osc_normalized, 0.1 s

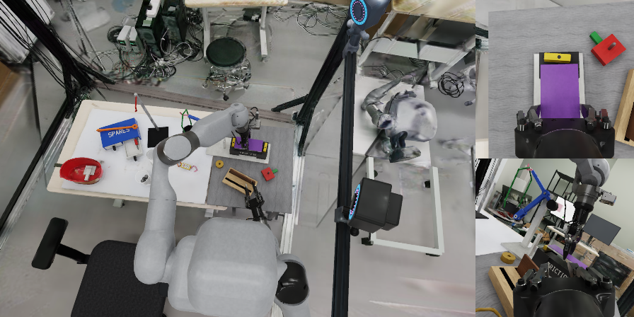R 370 -74 153, 94 33 -10, 34 -80 49, 32. L 603 -52 116, -1 -22 -98, -100 5 -1, 68. Camera 62 -32 1294, 36 2 -93, 10 -99 1

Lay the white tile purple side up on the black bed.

[-0.001, 0.003, 0.000, 0.000, 0.000, 0.000, 0.27, 0.000, -0.005, -0.031, 0.000, 0.000, 0.000, 0.40]
